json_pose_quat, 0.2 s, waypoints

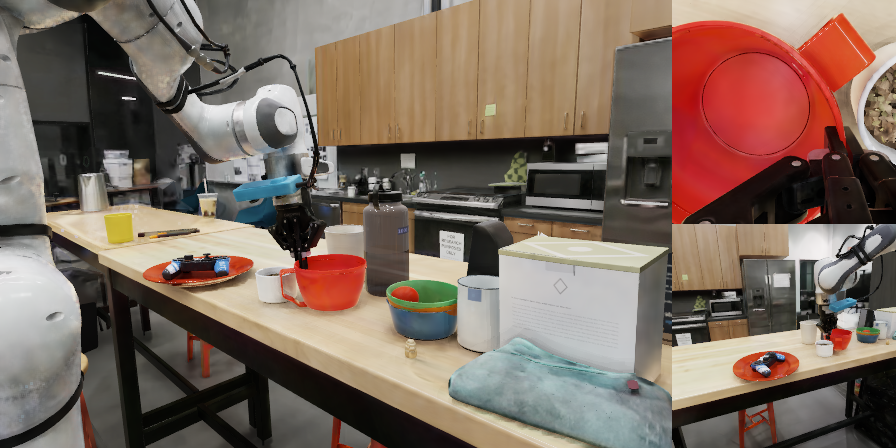R 519 21 71, -1 -12 -99, 0 99 -12, 5. Camera -180 -481 282, 85 51 -15, 51 -86 -4
{"arm": {"position": [0.519, 0.021, 0.071], "rotation": [0.004, -0.002, -0.998, 0.060], "gripper": 0.005}}

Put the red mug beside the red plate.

{"arm": {"position": [0.518, 0.016, 0.069], "rotation": [0.003, -0.003, -0.998, 0.070], "gripper": 0.000}}
